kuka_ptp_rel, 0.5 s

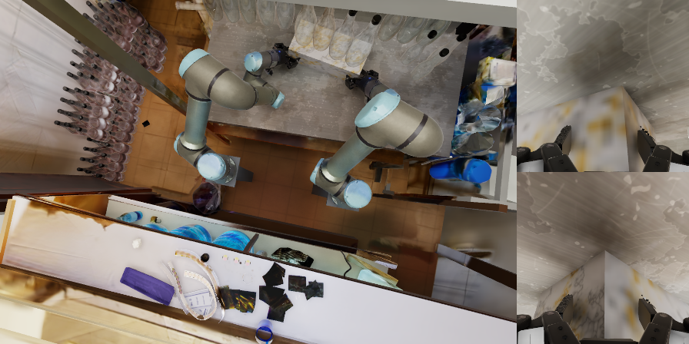R joints 67 -65 135 -194 -54 -42, 585 -252 57, 63 38 -68, -52 86 0, 71. L joints 62 -52 116 -204 -102 10, 647 60 54, 56 -52 -64, 68 73 0, 71. Camera -26 -5 1282, 4 11 -99, 19 -98 -10

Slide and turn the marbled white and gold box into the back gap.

R: PTP_REL {A1 -0.99, A2 2.01, A3 -4.34, A4 4.31, A5 2.89, A6 -4.45}
R: GRIP(70.5)
L: PTP_REL {A1 -1.70, A2 -0.14, A3 0.09, A4 -0.14, A5 3.75, A6 -2.93}
L: GRIP(70.6)
